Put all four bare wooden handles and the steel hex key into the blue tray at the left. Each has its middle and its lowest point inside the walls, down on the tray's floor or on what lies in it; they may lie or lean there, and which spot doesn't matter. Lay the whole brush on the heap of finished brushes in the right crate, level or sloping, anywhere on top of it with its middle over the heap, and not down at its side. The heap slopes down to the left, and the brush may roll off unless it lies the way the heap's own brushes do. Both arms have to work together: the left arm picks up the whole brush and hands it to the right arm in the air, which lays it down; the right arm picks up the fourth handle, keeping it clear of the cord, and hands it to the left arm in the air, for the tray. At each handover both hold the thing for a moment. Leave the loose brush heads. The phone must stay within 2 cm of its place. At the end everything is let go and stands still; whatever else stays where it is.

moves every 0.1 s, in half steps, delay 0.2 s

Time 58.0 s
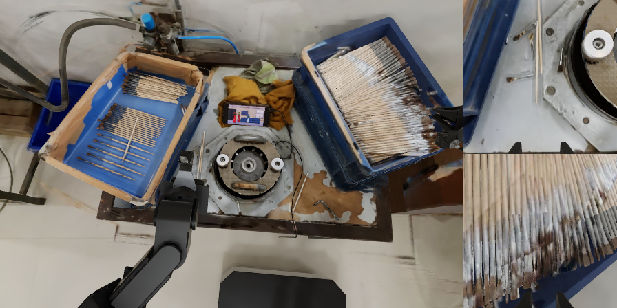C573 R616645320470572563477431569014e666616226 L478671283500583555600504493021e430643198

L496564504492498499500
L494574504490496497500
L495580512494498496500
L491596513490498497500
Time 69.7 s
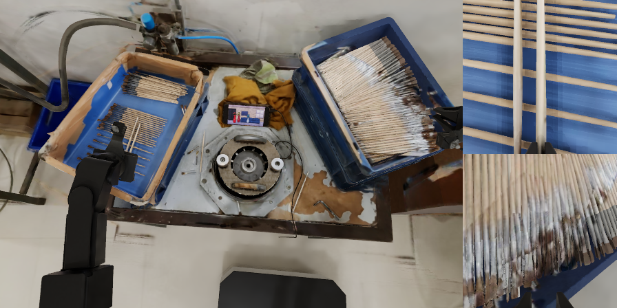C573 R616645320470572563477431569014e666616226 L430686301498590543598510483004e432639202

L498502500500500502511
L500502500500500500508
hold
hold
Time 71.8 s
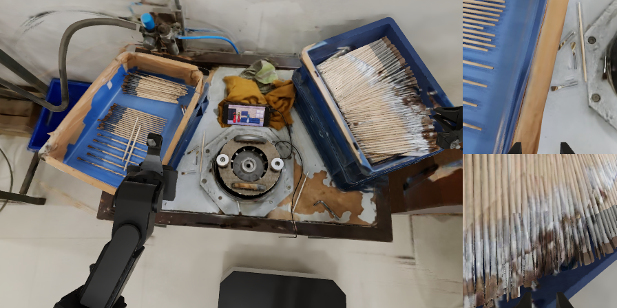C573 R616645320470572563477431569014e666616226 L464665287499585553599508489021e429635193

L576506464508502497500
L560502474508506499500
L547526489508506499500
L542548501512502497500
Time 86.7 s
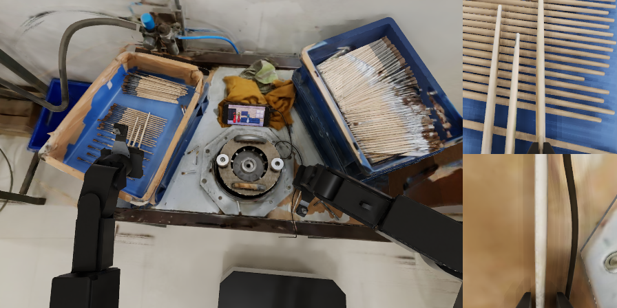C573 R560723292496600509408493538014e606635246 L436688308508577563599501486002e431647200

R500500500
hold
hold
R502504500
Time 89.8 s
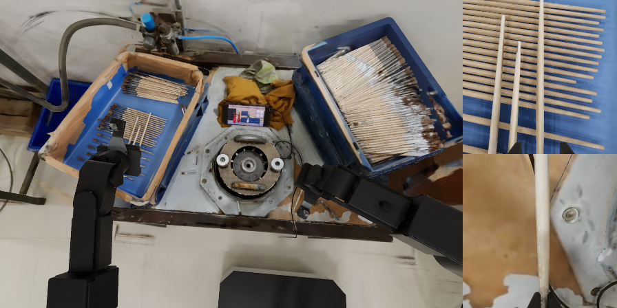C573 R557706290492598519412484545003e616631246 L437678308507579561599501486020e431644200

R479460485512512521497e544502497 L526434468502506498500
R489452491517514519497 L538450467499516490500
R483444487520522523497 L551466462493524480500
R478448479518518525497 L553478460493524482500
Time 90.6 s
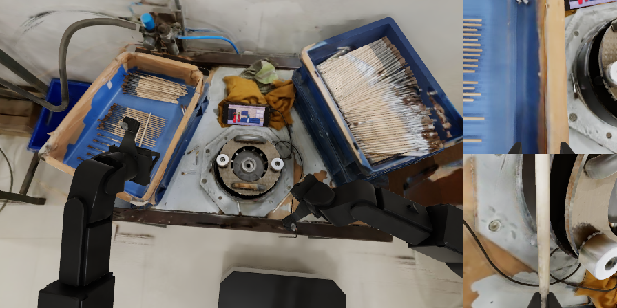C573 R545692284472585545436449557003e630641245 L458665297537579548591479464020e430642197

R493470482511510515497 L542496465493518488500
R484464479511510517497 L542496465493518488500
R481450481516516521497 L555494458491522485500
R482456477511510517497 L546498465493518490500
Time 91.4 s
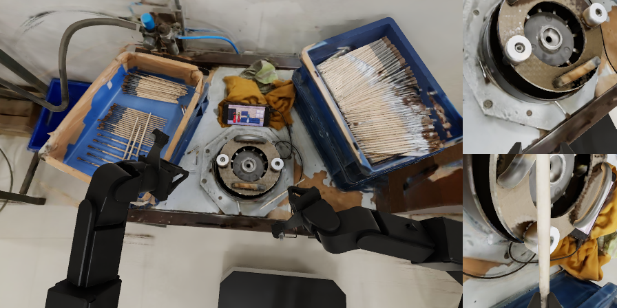C573 R539680280469567568465426557003e632648245 L478665284564573526572456446020e430643197

R489486487 L563500459489524487500
R502488496 L552496466493520488500
R502488498e504478502 L558504468491522489500
R502488498e504474502 L571506461489528485500
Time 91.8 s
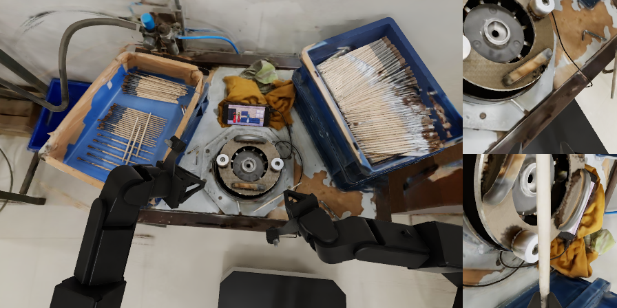C573 R537679278467565568466424556003e630649245 L486664280572568516562448441020e431643198

R506488498 L564510467491524489500
R504480498 L564516469491520489500
R504482498 L568518467489520487500
R504482500 L552520472491516493500
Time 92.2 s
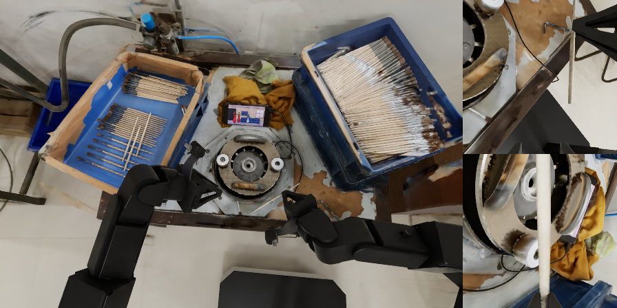C573 R536680278466565568467424556003e630649245 L497664275579561502548439437020e432645201

R506482500 L551524478496510498500
R506482500e506470500 L547524483
R506482500e506468500 L549528480498506502500
R508480501 L535520481498508500500
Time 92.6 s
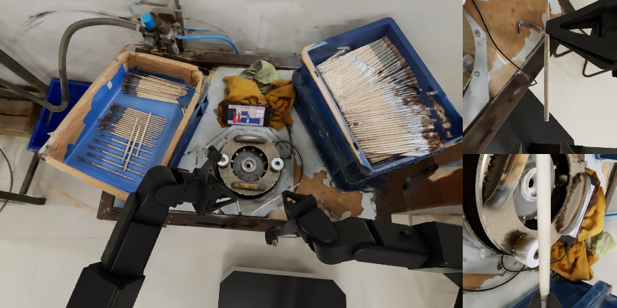C573 R535680278466565567468424557003e630648245 L505667273582558497543436437020e433647204

R508484501 L527518486498506502500
R508486499 L525518488
R508486499 L529520486
R508488503 L527518486
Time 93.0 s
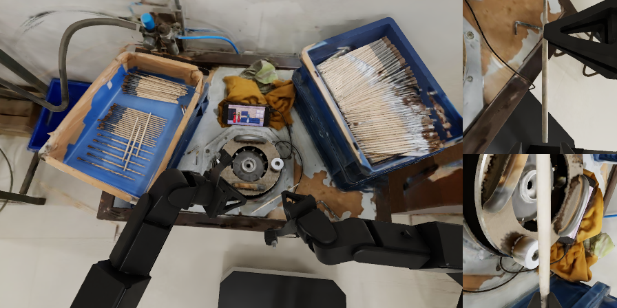C573 R535679277466565568467424556003e630646245 L510670272582558496542436436020e434649205

R510490503e506478500 L521516488
R510490503e506476500 L521514488
R512486505 L521516486
R510488505 L521516486
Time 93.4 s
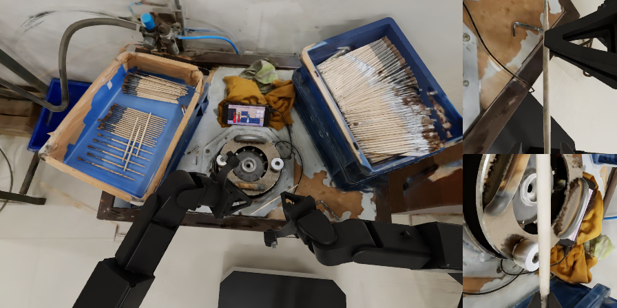C573 R535679277465565568467424556003e630645245 L514672272582558496542436436020e435650206

R510490503 L517512487
R510490503 L511508489
R510490503 L509506489
R510490503 L507506489
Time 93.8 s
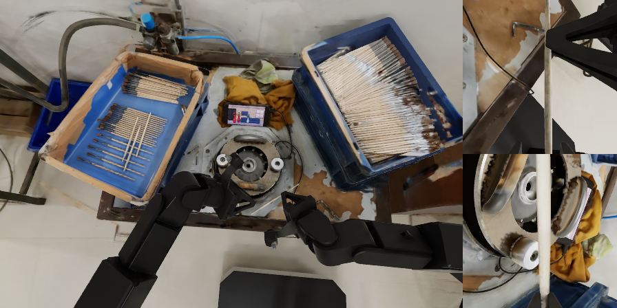C573 R535679277465565568467424556003e630644245 L515673271582558495542435436020e435650207

R510490503 L507506489
R508492505 L507506491
R504496502 L507506489
L507506491
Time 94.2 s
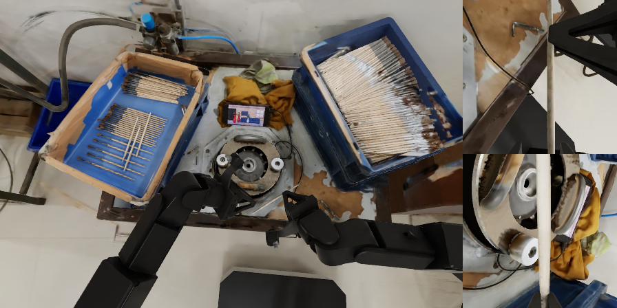C573 R536678278466564568467423555003e631643245 L515673271582558495542435436020e435650207

L507506489
L507506491
L507506491
L507506491
L507506491
L507506491
L507504491
L504502494
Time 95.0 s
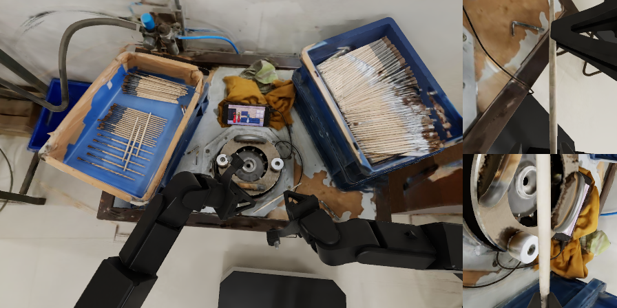C573 R536677278466564569467423555003e631643245 L515674271581558494542435436020e435650207

hold
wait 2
L512508495
L520512493
L519510491
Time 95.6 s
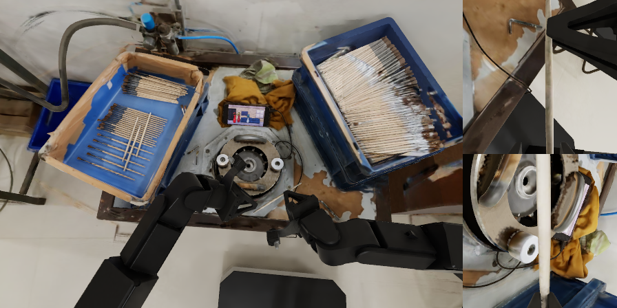C573 R536677278466564569467423555003e631643245 L517675270581558494542436436020e436650207

L518510493
L516508497
L516510495
L514508493
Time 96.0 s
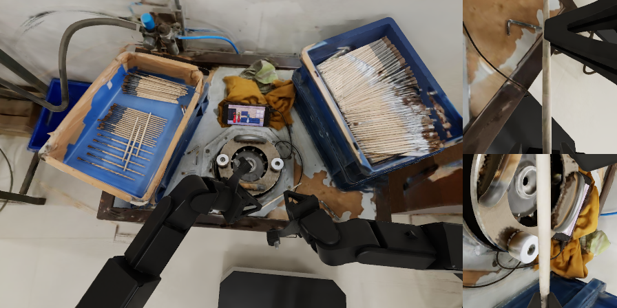C573 R536677278466564569467423555003e631643245 L520676269581558494542435436020e436651208

L514506495
L514508495e504518502
L516508495e504520504
L514500495
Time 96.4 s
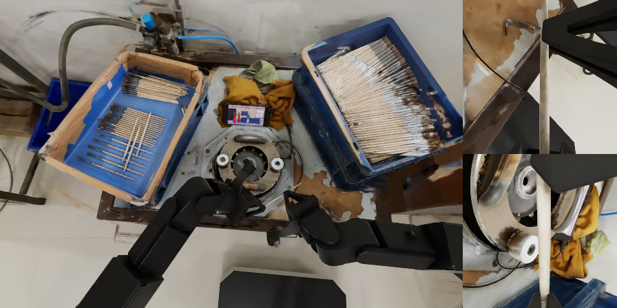C573 R536677278466564569467423555003e631643245 L522679268581559494542435437020e437652209

L504490500504500498479
L500490504504500498479
L498492504502500498492
L496494504
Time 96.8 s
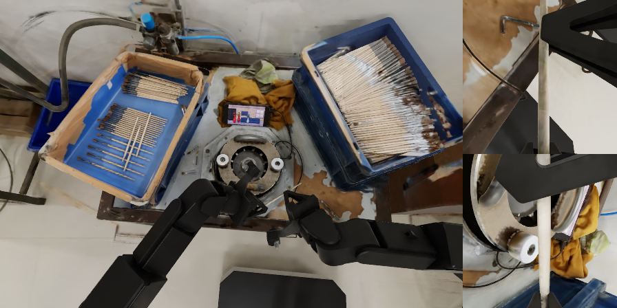C573 R536677278466564569467423555003e631643245 L524679267581558493541435436003e437654209

L498494506
L498494506
L498494504
L498492504
L496494506
L496494506
L498494506
L498492504
L498494504
L496494506
L496494506
L498494506
R498500500500500500514 L498494504
R498500500500500500510 L498494504
R498500500500500500508 L496494506
L496494506
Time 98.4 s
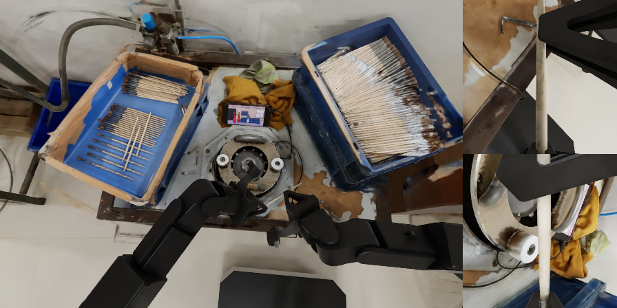C573 R536677278466564569467423555013e631643245 L524679267581558493541435436003e437654209

L496492506
L498492504
R505492492500500500507 L498492506
R513484485500500500507 L496492506
R536474477500500500505 L476478508504492504498
R560466474498500502500 L455464511509488509498
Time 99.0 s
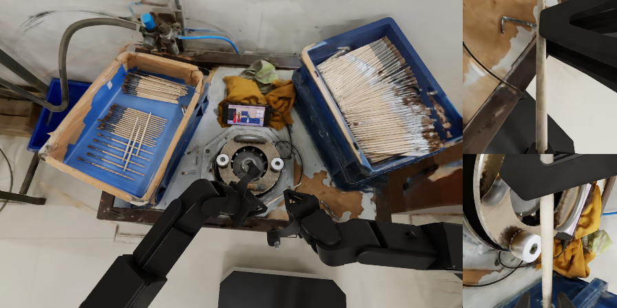C573 R537677276466565568466424556018e633642245 L524679267581558493541435436003e437653208

R559468480 L450458508511488509498
R561476484498500506500 L435450515513484511498
R561484480496500506500e568482475 L429452515513486513498
R575484481496502506500e580480468 L423446516513484515498
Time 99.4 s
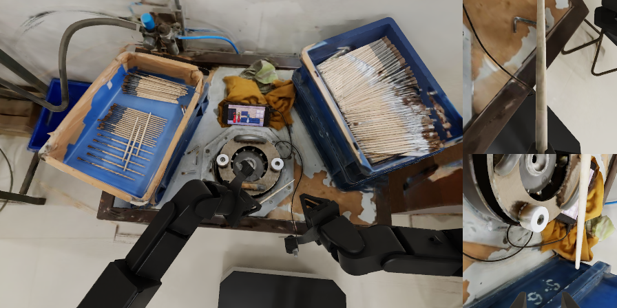C573 R547672273466566567468425558019e643640242 L517676268577563499549440437003e434650205

R555486488 L441456516511486509498
R551490484496500502500 L441466522513486509498
R557490480494498504500 L432476531511482513498
R575482483496500506500 L415466538513478513498
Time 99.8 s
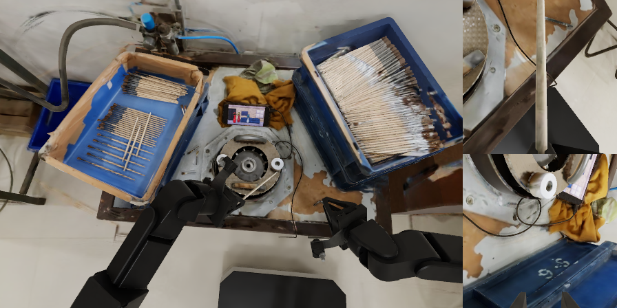C573 R560670269464568564471427561019e657637236 L507670271570571509559450436003e432646200

R562484492 L428468531511482509498
R553484488500502504500 L432476535509482509498
R555484478496498506500 L427482541511482513498
R575482479496500506500 L417478548513480511498
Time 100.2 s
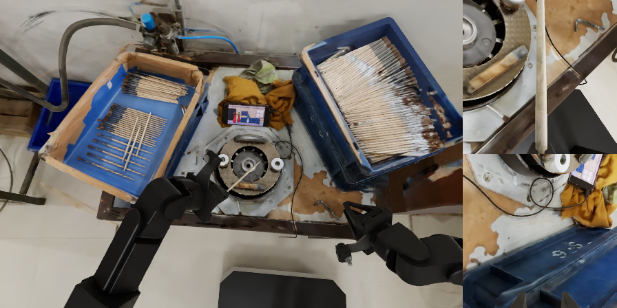C573 R571668267462569562473428564019e669636228 L496668276562576519568460439003e431644198

R560484492 L432480535509482507498
R551486488498502502500 L430482533509482507498
R553486480496498504500 L423482540511482511498
R577480484496504506500 L411480547511478511498
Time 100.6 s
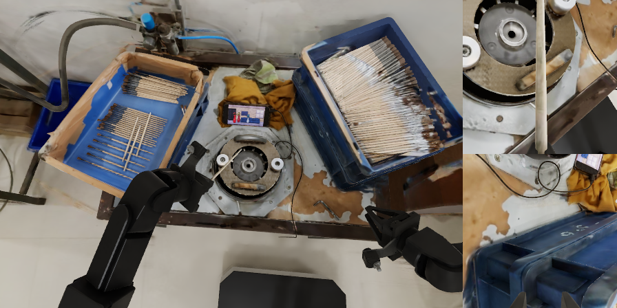C573 R582667264461570560475429566019e678636220 L488667282555579527574468441003e431643198

R562486492498506504500 L432480535509482507498e497478492
R553486490500502502500 L436482533509484507498e498478496
R555486480496498504500 L424488535509482513498
R577480484496504506500 L411490542509478511498
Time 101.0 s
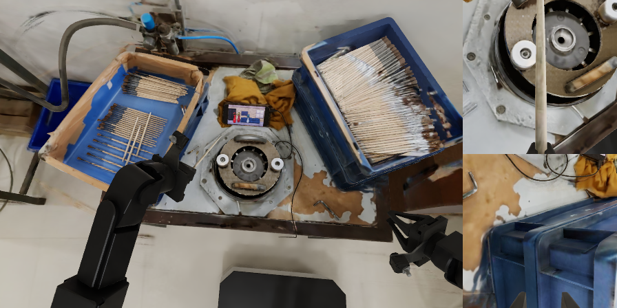C573 R593665262459571558477431569019e687635210 L478666289546581536581478445003e431641198

R560484494500506504500 L436488531506484506498
R552486492498504504500 L436486533509484507498
R557486486496500504500 L433488539511484511498
R582480490496506504500 L427486545509482509498
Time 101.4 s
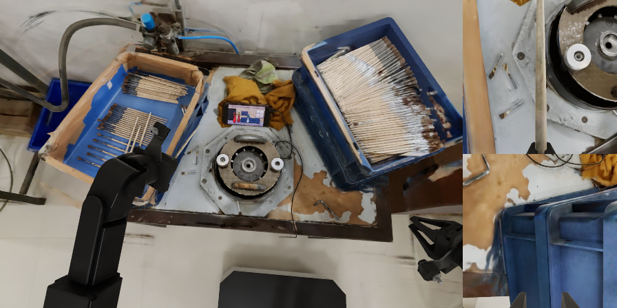C573 R604663258456571555479433571019e694634198 L465665295535583545588489453003e431640199

R566482499498508504500e526508448 L446490532506486506498
R531488508500508502500e509510481 L450490534508486505498
R504502504 L439494538509486513498
R500512502 L429492545509482511498
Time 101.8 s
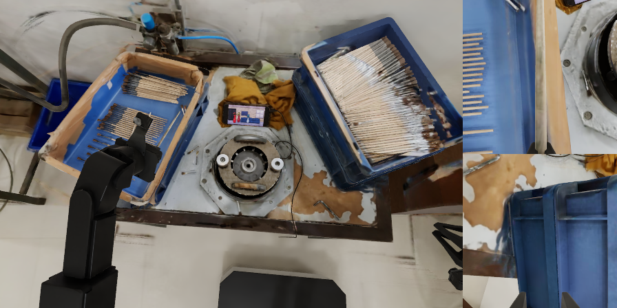C573 R615658257457570557483432571019e698633190 L455665302524582552592498460003e432639201

R500512502 L448490532506486506498
R500512502 L454508527506488504498
R500510502 L448524536509488507498
R500510502 L446534536504488506498
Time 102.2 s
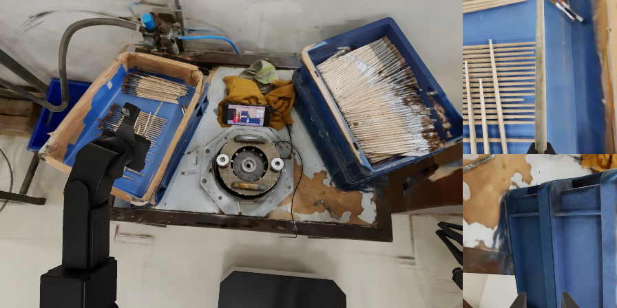C573 R615658257457570557483432571019e699634190 L445665309513580558594508467003e434639205

R498506502 L464548527500492502498
R498506500 L477558518498494498498
R498506500 L483562509496496498498
R498506500 L483550509
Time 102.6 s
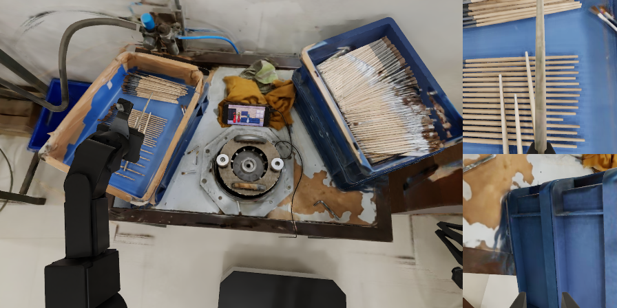C573 R615658257457571556483433572019e699634190 L440672315509578561595511471003e436640208

R498506500 L484536507
R498506500 L486522503
R498506500 L490520501
R498504500 L490518501
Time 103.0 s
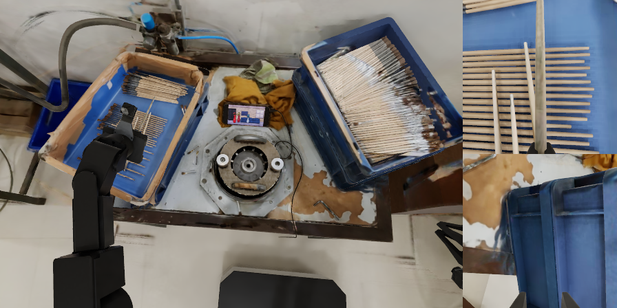C573 R615659257457571556483433572019e699634190 L439679316509579561595511471003e437642210

L492522501
L490522501
L490520501
L490520501
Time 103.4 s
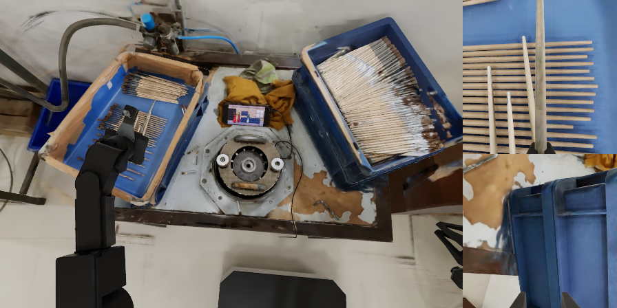C573 R615659257457571556483433572019e699634190 L439682316509579561595511471003e437643210

L490520499
L492514501
L492506501
L492502501
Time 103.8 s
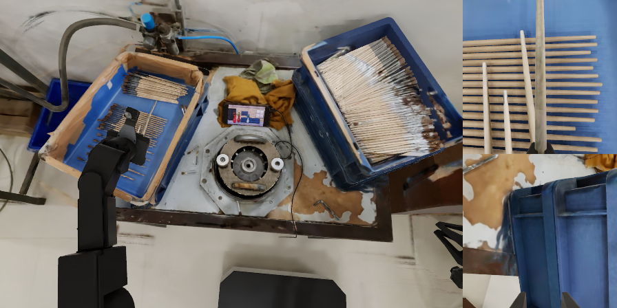C573 R615659257457571556483433572019e698634190 L439685316509579561595511471003e437644210

L490502501
L490502501
L490502501
L492502501
L492502501
L494502500
L494500500
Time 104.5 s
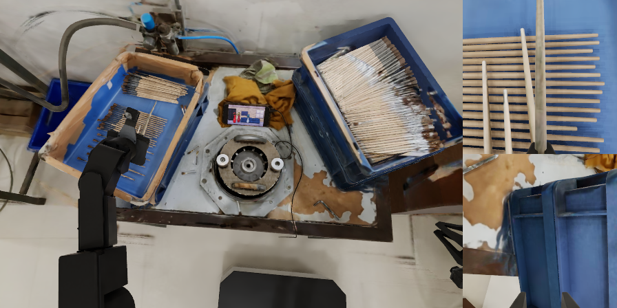C573 R615659257457571556483433572020e698634190 L438685317509579561595511472003e437644210

L494500500
L494500500
L494500500
L494500500
L496500500
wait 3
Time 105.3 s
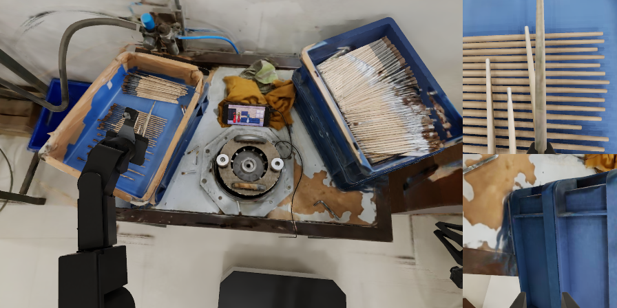C573 R615659257457571556483433572020e698634190 L438686317509579561595511472003e437644211

L500498500500500500514
L500500500500500500511
L500498500500500500509
hold
hold
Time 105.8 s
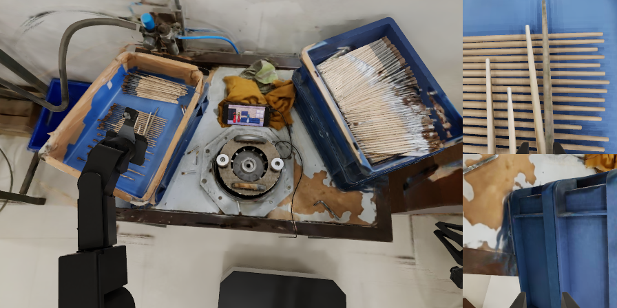C573 R615659257457571556483433572020e698634190 L438686317509579561595511472013e437644211

hold
L500480500500500500508
L500462500500500500508
L504418494502500500505
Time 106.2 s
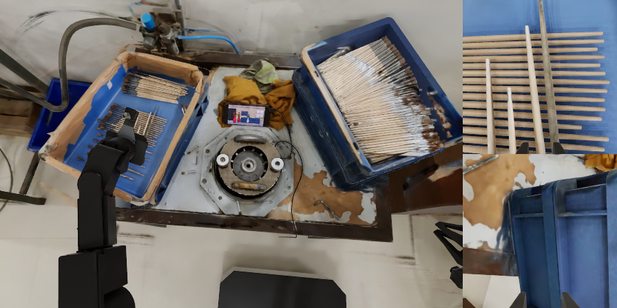C573 R615659257457571556483433572020e698634190 L437686316508580560595511472016e437643211

L509384485
L534386469510510497500
L545402451510516499500
L544444439506522506500
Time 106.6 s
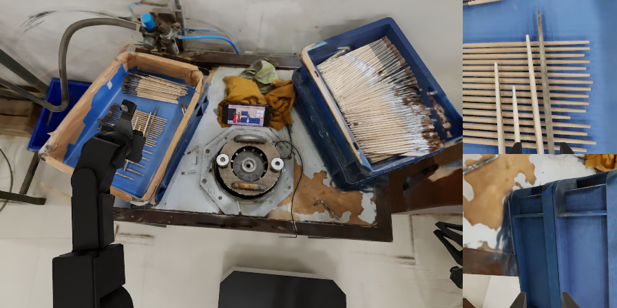C573 R615659257457571556483433572020e698634190 L443669313510580559594511469020e435640207

L554468444508530505500
L553480450506528504500
L548488448504524504500
L550492444504526504500e483510461
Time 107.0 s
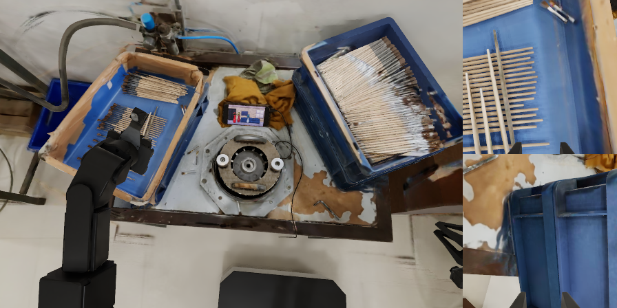C573 R615659257457571556483433572020e698634190 L452664305516579559588515455020e432638201

L554492442506528504500e483510461
L556492444506526504500
L556490442504526504500
L556488442504528504500
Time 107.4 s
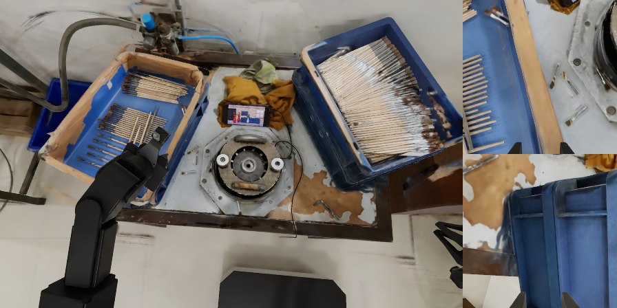C573 R615659257457571556483433572020e698634190 L462665296524579556578518441020e430639196

L556492444504528506500
L558496446504526506500
L558496448504526504500
L563498449504528504500
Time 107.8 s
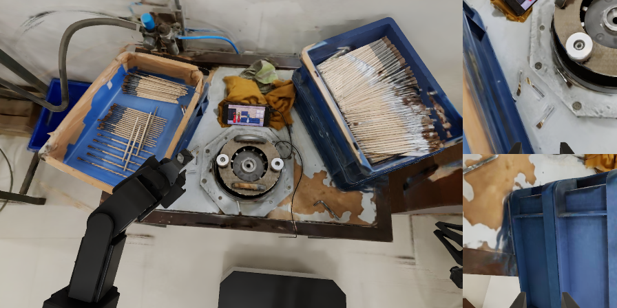C573 R615659257457571556483433572020e698634190 L474664288532579553565523427020e429639193

L561500454504528504500
L561500458504526506500
L566504463502526506500
L574506467502530504500
